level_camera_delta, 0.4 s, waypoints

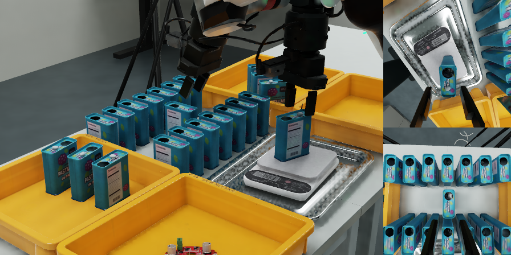R -1 517 1388, -38 88 28, 60 0 80, 40. L 227 510 1262, -22 96 -14, -52 0 85, 49. Camera 668, 0 41 91, 100 0 0

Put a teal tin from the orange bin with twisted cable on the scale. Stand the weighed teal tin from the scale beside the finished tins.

R500500500500500500499 L498489500503500496501
